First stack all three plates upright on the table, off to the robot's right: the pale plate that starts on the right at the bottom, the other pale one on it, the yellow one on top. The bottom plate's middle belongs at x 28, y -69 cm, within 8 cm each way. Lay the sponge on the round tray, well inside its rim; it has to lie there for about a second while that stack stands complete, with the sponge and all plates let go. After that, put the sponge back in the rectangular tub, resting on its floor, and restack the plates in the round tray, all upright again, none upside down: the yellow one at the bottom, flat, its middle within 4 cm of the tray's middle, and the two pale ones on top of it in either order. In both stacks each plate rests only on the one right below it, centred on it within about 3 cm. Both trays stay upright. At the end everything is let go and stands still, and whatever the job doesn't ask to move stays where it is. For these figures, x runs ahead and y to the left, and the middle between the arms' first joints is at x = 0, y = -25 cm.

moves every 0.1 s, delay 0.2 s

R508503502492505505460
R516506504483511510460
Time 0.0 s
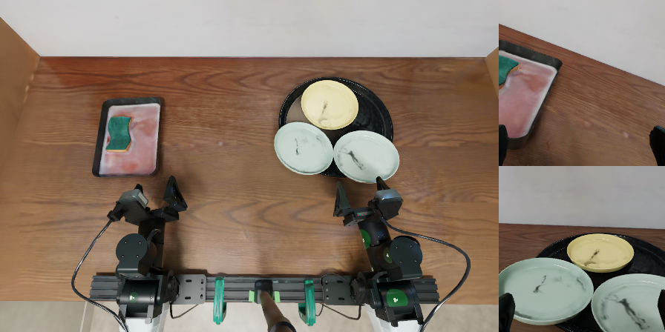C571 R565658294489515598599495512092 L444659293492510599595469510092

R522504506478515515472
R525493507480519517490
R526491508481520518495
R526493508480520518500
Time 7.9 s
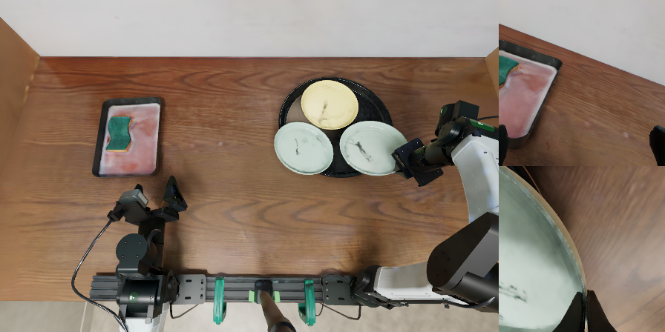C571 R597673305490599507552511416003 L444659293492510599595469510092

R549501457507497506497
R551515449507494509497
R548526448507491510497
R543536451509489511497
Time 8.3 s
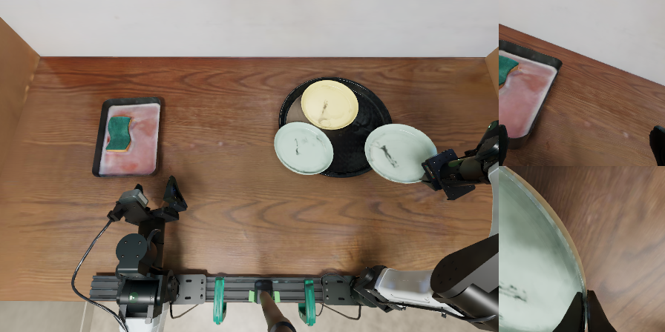C571 R616670293490598516545519413003 L444659293492510599595469510092

R540545454509488512497
R522554470507489510497
R507557486506489507497
R493547498504491506497
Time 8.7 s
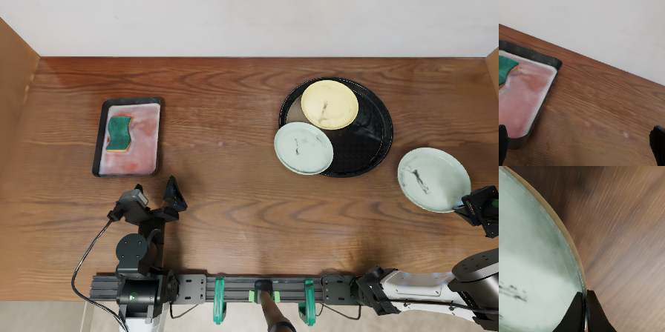C571 R635679276484596523545528415003 L444659293492510599595469510092

R486538500502494508497
R487530500501496507497
R489527500501498507497
R488524498501498507497
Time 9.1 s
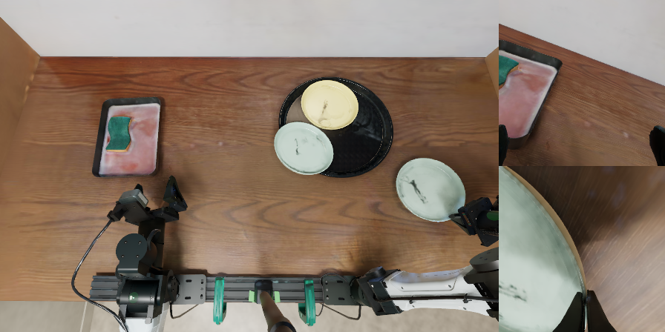C571 R636688277483595524550530419003 L444659293492510599595469510092

R486521497500499507497
R486517497500499507497
R487516497500499507497
R487516497501499507497
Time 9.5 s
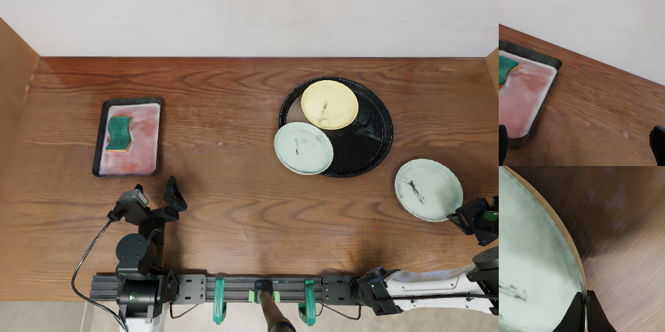C571 R637690277482595525551530419003 L444659293492510599595469510092

R488516497501499507497
R489513498500499505497
R493507500500499503497
R498502500
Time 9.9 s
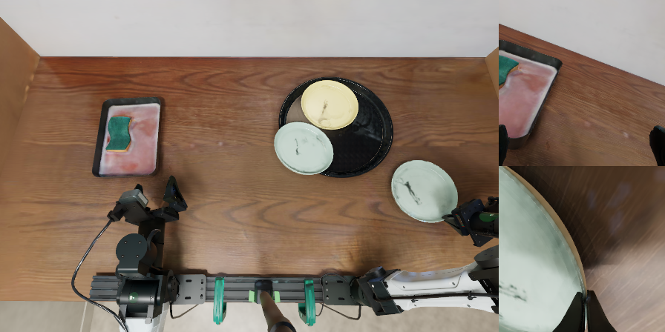C571 R634693276478594524550532420003 L444659293492510599595469510092

hold
hold
hold
hold
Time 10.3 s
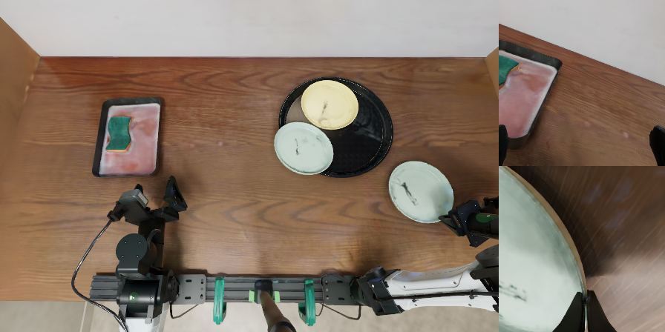C571 R633694276477594524550533420003 L444659293492510599595469510092

R500500500500500500540
R500500500500500500540
R500500500500500500526
hold
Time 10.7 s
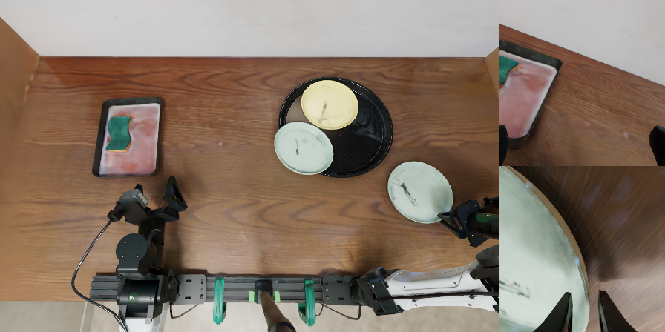C571 R633694277476594525550534420041 L444659293492510599595469510092

R502486497
R504471496
R500448501500498499500
R501428509502496495500
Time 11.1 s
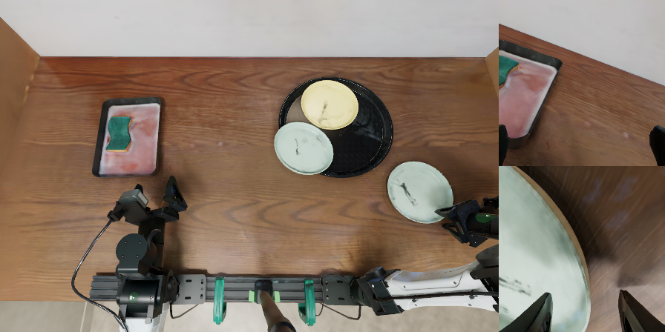C571 R631693275472593523548534420043 L444659293492510599595469510092

R480438525502491494500
R460457539502487496500
R439477545500485501500
R434485544499488503500
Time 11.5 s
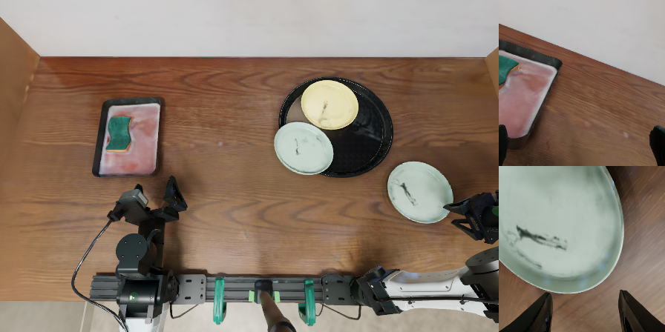C571 R624676281470593520557534425043 L444659293492510599595469510092

R430489541498489505500
R428491540497490506500
R428495539497490506500
R429497540497491507500
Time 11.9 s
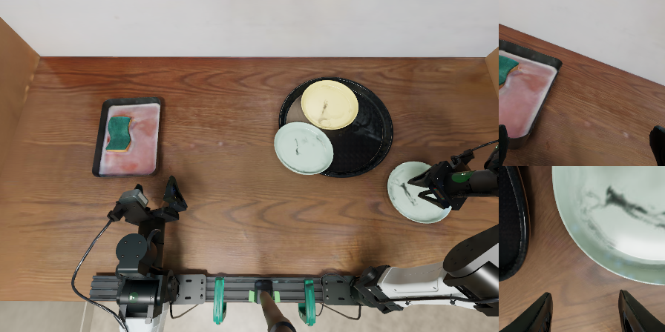C571 R601674296462592511570536438043 L444659293492510599595469510092

R433502541496492507500
R437505544497493506500
R451503537499496504500
R463501529500498503500
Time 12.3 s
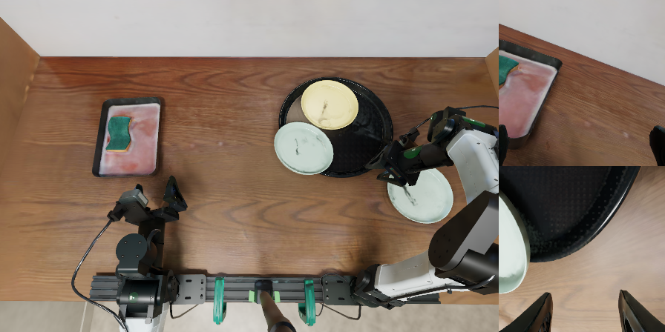C571 R577677308455589499577538448043 L444659293492510599595469510092

R481497519
R492495514
R498494509
R500493509
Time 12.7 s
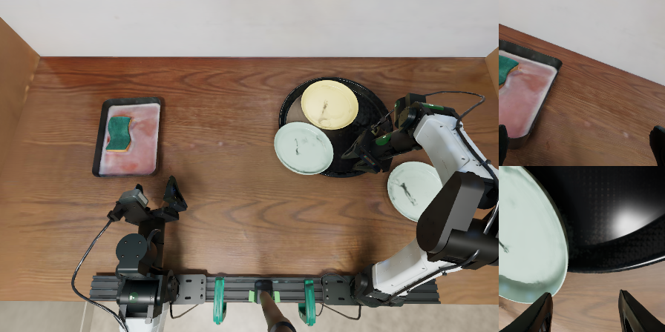C571 R568679313452588495577540450043 L444659293492510599595469510092

R500494509
R500494509
R500495506
R499497503
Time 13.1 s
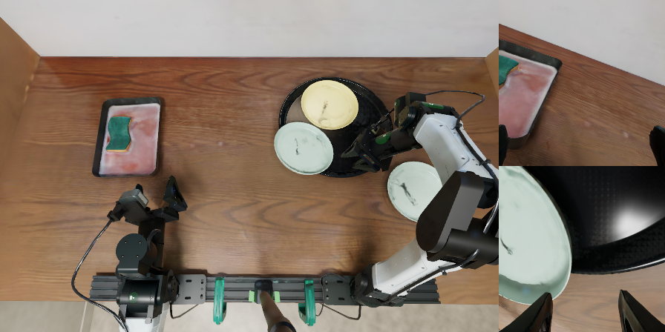C571 R568678314452588497577540450043 L444659293492510599595469510092

R499499502
hold
hold
hold
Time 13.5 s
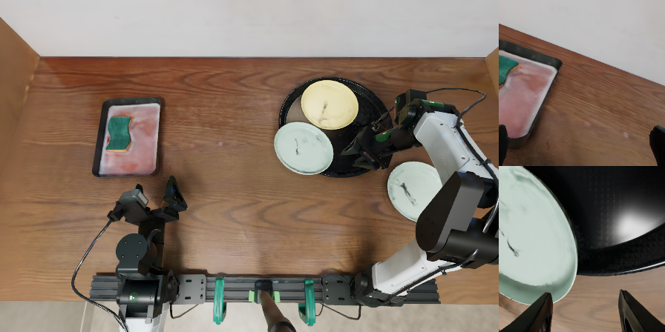C571 R568677315452588498576540449043 L444659293492510599595469510092

hold
R494509501
R488518501
R483526497
R480533489495501500500
R484531488495502500500
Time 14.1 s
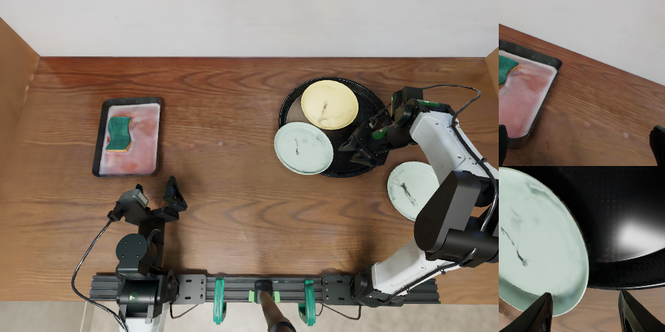C571 R565680319453588502577542453043 L444659293492510599595469510092

R487526488494502500500
R491522488494502500500
R492522489495501500500
R494518488495501500500
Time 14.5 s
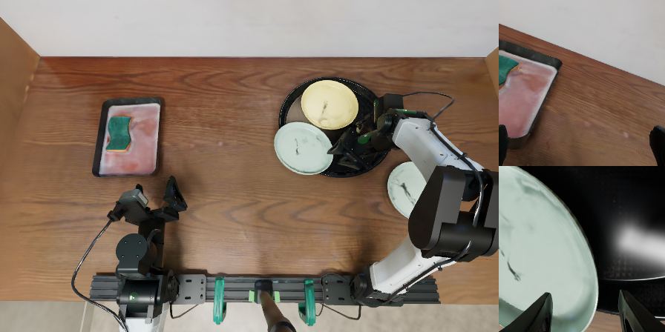C571 R560687319453588502577542452043 L444659293492510599595469510092

R497513487495501500500
R499509488495501500500
R500508488496501500500
R500508489496500500500
